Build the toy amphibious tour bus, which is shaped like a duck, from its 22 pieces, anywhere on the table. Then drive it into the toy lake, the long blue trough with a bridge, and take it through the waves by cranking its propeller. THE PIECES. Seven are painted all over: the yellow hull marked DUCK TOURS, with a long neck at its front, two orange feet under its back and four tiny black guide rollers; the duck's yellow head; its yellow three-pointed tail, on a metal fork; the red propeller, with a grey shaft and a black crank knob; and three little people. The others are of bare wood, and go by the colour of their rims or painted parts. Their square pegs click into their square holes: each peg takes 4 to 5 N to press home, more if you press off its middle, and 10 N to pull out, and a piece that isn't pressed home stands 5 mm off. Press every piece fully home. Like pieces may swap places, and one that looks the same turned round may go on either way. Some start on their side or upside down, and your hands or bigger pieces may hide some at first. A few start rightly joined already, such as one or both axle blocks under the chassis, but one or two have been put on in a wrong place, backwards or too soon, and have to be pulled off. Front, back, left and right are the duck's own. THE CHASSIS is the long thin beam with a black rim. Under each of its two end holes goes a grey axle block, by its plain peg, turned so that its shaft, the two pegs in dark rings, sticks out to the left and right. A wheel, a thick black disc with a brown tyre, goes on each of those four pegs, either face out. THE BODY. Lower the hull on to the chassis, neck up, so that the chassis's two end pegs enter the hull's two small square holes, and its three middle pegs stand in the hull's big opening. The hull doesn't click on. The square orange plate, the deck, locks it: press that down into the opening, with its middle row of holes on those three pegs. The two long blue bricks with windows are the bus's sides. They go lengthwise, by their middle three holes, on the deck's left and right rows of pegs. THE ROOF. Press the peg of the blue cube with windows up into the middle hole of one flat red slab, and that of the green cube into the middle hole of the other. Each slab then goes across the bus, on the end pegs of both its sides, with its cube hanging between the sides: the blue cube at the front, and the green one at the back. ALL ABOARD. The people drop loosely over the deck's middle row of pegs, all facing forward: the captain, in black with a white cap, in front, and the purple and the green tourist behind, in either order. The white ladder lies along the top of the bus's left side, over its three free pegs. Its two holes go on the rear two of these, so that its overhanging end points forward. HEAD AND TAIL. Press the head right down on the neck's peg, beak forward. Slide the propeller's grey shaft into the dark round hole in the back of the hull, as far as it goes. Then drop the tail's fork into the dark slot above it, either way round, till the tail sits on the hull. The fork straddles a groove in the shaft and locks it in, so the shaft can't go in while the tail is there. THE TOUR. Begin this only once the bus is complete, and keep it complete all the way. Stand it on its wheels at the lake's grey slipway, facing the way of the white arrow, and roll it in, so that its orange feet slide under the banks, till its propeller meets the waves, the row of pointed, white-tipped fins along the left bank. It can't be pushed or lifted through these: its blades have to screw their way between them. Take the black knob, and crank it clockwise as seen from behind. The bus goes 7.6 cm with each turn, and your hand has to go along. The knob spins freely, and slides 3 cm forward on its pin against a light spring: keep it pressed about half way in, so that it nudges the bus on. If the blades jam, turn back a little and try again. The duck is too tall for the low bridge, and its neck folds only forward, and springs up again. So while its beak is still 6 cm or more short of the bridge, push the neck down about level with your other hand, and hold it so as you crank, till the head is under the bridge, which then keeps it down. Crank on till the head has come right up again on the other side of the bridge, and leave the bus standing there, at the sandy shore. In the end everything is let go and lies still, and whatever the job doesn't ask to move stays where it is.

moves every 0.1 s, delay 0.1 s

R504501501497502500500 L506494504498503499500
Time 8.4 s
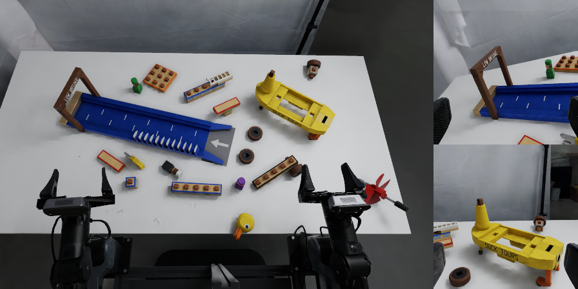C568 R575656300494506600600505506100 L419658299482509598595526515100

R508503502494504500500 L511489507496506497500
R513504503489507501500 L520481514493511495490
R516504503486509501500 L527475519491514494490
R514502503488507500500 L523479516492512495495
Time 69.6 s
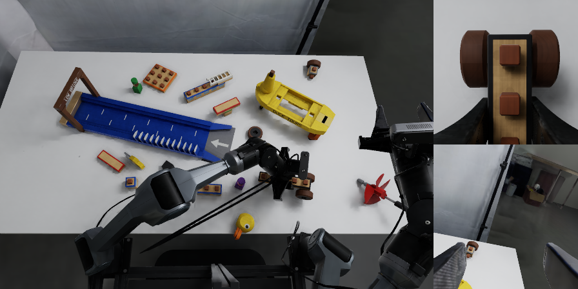C568 R596608315516517597594467490065 L565699301558580487480499402031

R499493499
R500493498
R501493498
R501493498
R500493498
R500493498
R501493498 L500501500
R500493498 L501504500
R500493498 L501506500
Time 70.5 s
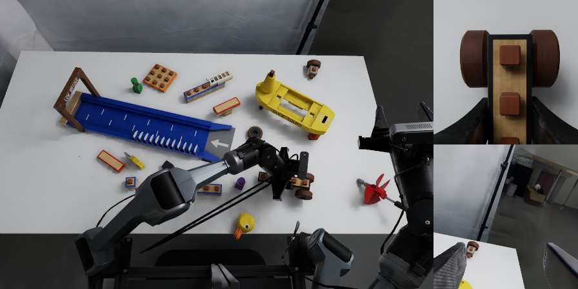C568 R595608315516517597594467490065 L565700300558580487480499402031

R500493499 L501508500
R500493499 L501511500
R500493498 L502508501
R500493498 L503507502
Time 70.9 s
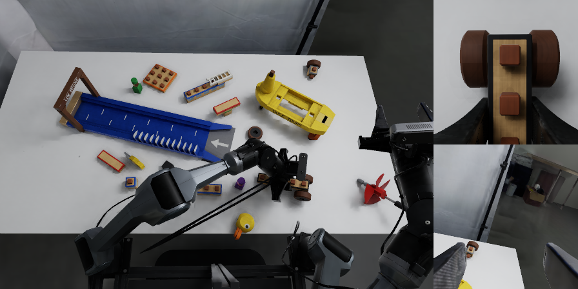C568 R595608315516517597594467490065 L564702300557581486479498402031

R500493499 L503505502
R499493499 L503504501
R500493498 L502502502
R501493498 L502501501
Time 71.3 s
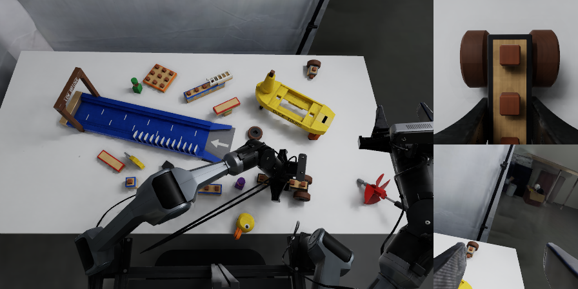C568 R595608315516517597594467490065 L564703300557581486479498402031

R500493498 L502501501
R499493499 L502501501501499500523
R499493499 L502501501501499500523
R500493498 L502501502501499499519
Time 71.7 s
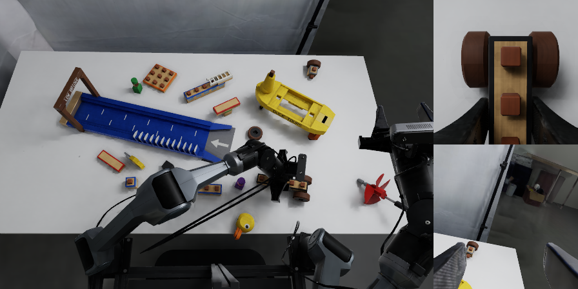C568 R595608315516517597594467490065 L564703300557581486479498402042

R501493498 L502501503
R501493498 L502501502
R500493498
R500493498
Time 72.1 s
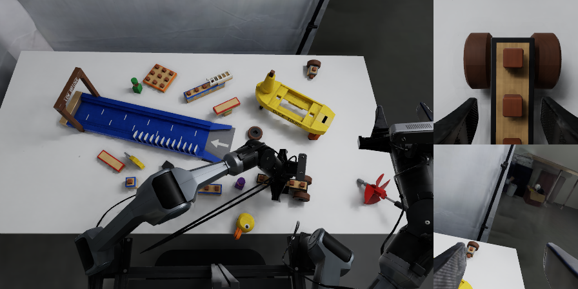C568 R595608315516517597594467490065 L565703300558580487480499402053

R500493498
R500493498
R500493498
R500493498
R500493498
R500493498
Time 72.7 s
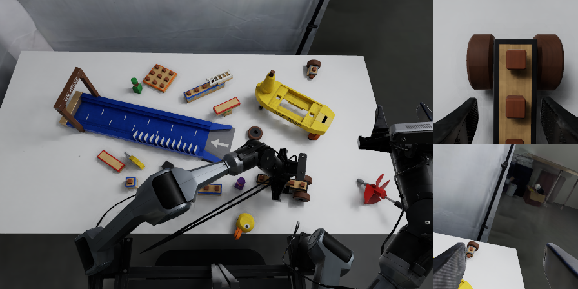C568 R595608315516517597594467490065 L565703301559580487480499402053

R500493498
R500493498
R500493498
R500493498
R500493498
R500494499
R500495499
R500495499
R500496499
R499496499
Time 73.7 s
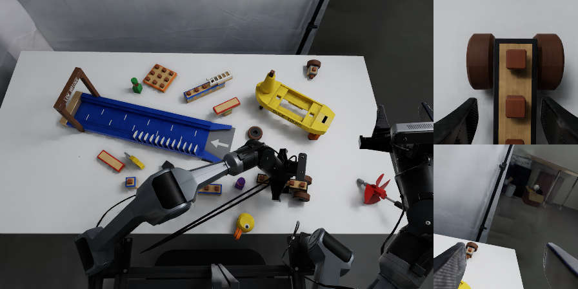C568 R596608315517516597594467489065 L565703301559580487480499402053

R499496499
R499496499
R499496499
R499496499
R499496499
R499496499
R499497499
R499497500
R499497500
R505499507499500502500 L496495501
R511501515497501505500 L492490502
R518507526494502508493 L488483504
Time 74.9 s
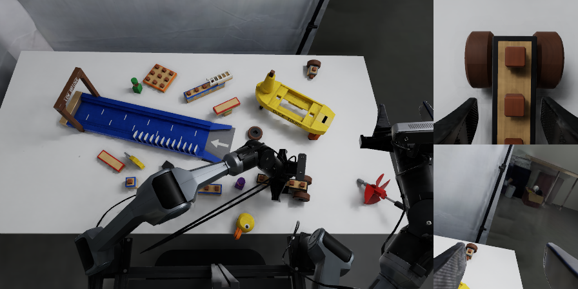C568 R596607316516516597594468490065 L564704300558581487480499402053

R523512533491503510493 L487474505
R523513532492504510500 L487472505
R522515533492504509494 L484472506500499499500
R521516535492504508494 L482473508
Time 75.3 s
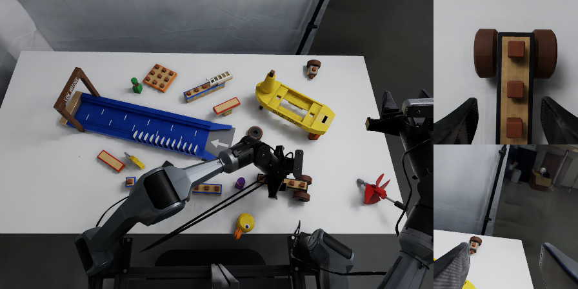C568 R602611325516527595597477490057 L561698302559580488481499402053

R521517537492504508500 L480472509500499500500
R520519538492504508495 L476470514501497499500
R518521538492504507495 L474468516501495498500
R516521538493504506500 L472467519501494498500
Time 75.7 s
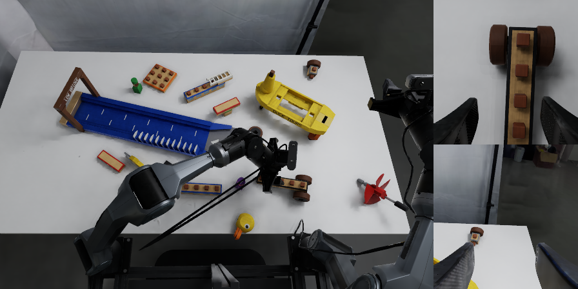C568 R608618338516539591598485489050 L555690306559580490484500401053

R514522538494504505494 L471466520501494497500
R512523538494504505495 L470466519501493497500
R511523538494504505500 L469467518501493497500
R508515526496503503500 L479476510501496498500
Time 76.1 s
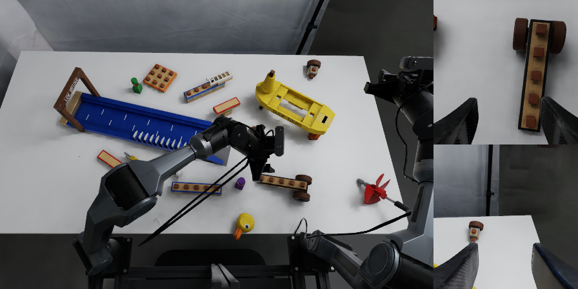C568 R612625350516548586599491486044 L546681313562578497493502400053

R507516525497503502495 L477476509501496498500
R505519529497503502495 L473475510501495498500
R505523535496503503500 L468471511501494498500
R504517526497502502500 L476477509501495498500
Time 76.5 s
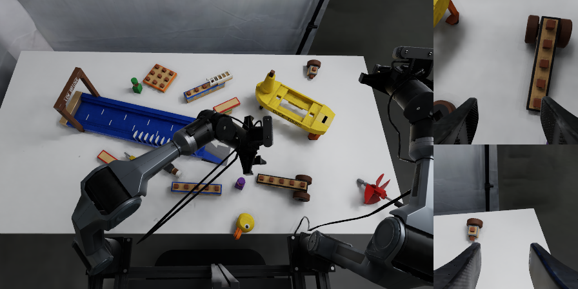C568 R613632359517553583599494484040 L538674317564577502499504400053

R503518525497502501500 L474478507501495498500
R501520528498502501500 L470477506501494498500
R501525534497502501500 L465473507501493498500
R501519524 L475478506501495498500
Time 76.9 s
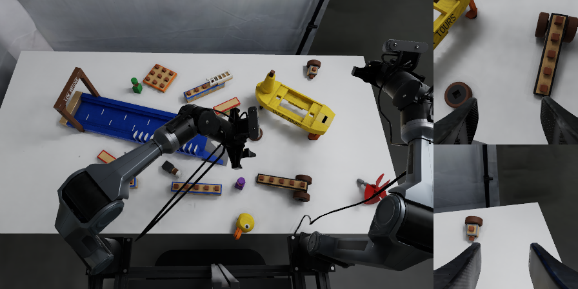C568 R614640367517558580598496482040 L529667320565576508506506400053

R500519524498501501500 L473480504501494498500
R498521526498501501500 L468480503501494498500
R496526532498502501500 L462477503501492498500
R497520523 L473481503501494498500
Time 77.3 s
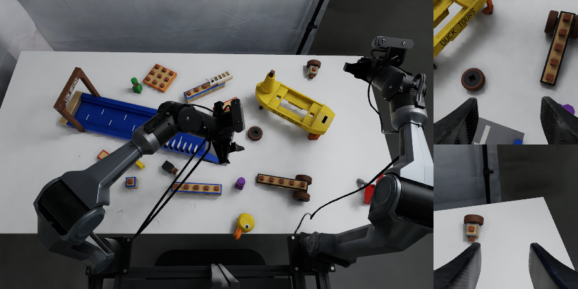C568 R613647375517561577598498481040 L520661322565574514513508401053

R496521523498501500500 L472482500501494498500
R495523525499501500500 L467483498501493498500
R493528529498501501500 L461480497502492497500
R495521521 L472483499502494498500
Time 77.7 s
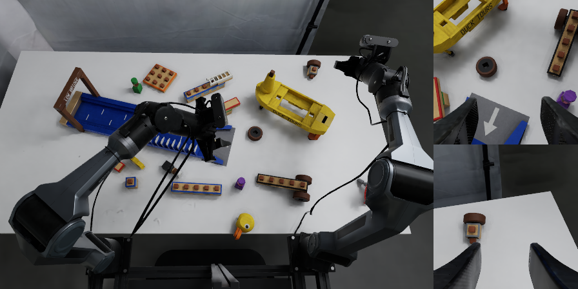C568 R611656382517564575598498479040 L509656323565573521521510403053

R493521520 L471484497502494498500
R492524523499500500500 L467485494502493497500
R489529527 L460484493502491497500
R492522520 L472487495502493498500
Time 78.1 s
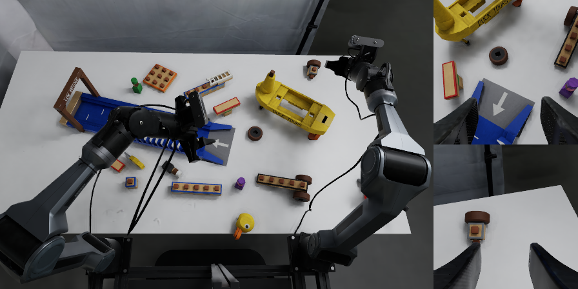C568 R610663388517566573598499478040 L500652323565571528528512405053

R491522519499500500500 L473487492502493497500
R489524521 L468488489502492497500
R487528523499500500500 L462488488503490497500
R489522516 L473490492502493498500
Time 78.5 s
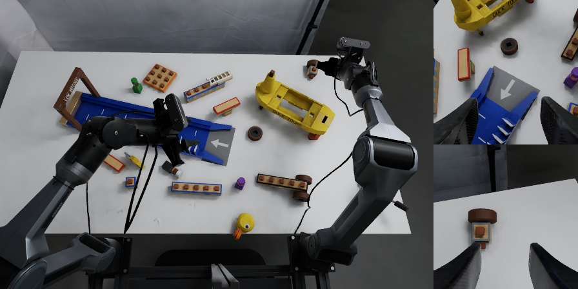C568 R607672394517568571597499478040 L490649320563569535536514408053

R490520514 L477492491502494498500
R491517513 L479495490502494498500
R491516514501499500500 L479496488501494498500
R491515512 L481496491501494498500
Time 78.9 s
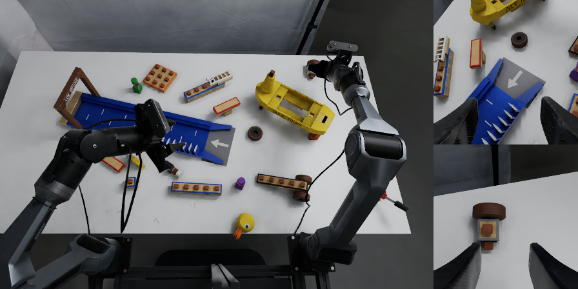C568 R603682398517570569597499477040 L480646317561566543545516412053

R492512510 L485495493501495498500
R494506508 L490496494501497499500
R495505507 L492497494501498499500
R495504507501499499500 L492498494500498499500
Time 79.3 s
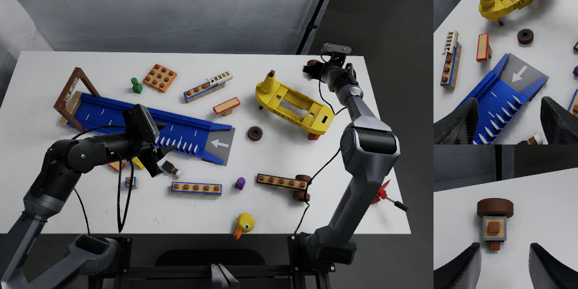C568 R601686400516571569597499478040 L475646315559565548549518415053

R495505507 L491498494500497499500
R494506507 L492498494
R494507507 L492498493501498499500
R495505506 L494498494
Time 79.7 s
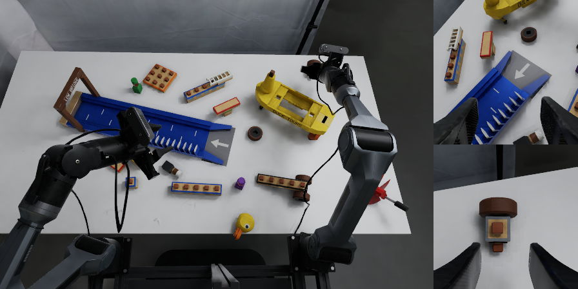C568 R600688402516571569597499478040 L473645314558564550552518416053

R496502505 L497498495
R497500504 L499498497
R498498504 L499498497
R498498504 L499498497
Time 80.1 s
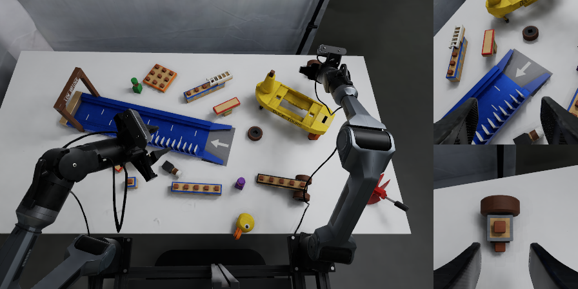C568 R600690402517571568597499477040 L472646314558564551553518417053

R498499504 L500498497
R498499503 L500498497
R498500503 L501498497
R498500503 L501498497
R498499503 L501497497
R497499503 L500498497
R498500503 L500498497
R498499503 L500497497
R498499503 L500497497
R497500503 L501497497
R498500503 L501497497
R498499503 L501497497
R498500503 L500497497
R498500503 L500497497
R498500503 L500497497
R498499503 L500497497
R498499503 L501497497
R498499502 L501498497
R498499502 L501498498
R498499502 L500498498
R498499502 L500498498
R498499502 L501498498
R498499502 L501498498
R498499502 L501498497
R498499502 L501498498
R498500502 L501498498
